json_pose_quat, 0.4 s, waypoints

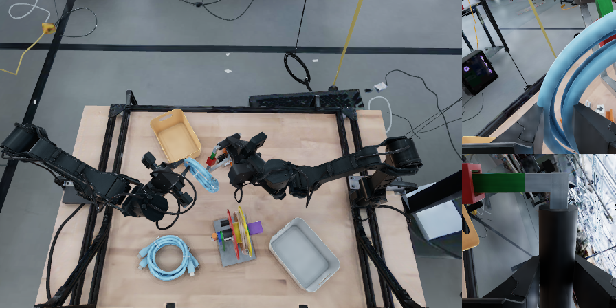R 81 13 282, 71 71 -1, 30 -29 91, 20. L 31 138 238, 75 -62 -23, -66 -68 -33, 18. Camera -301 6 1029, 42 0 -91, 1 -100 0
{"right": {"position": [0.081, 0.013, 0.282], "rotation": [0.123, 0.406, 0.583, 0.692], "gripper": 0.020}, "left": {"position": [0.031, 0.138, 0.238], "rotation": [0.107, 0.683, -0.385, 0.611], "gripper": 0.018}}

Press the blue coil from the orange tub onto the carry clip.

{"right": {"position": [0.081, 0.013, 0.281], "rotation": [0.125, 0.407, 0.584, 0.691], "gripper": 0.000}, "left": {"position": [0.065, 0.105, 0.219], "rotation": [0.096, 0.680, -0.393, 0.611], "gripper": 0.005}}
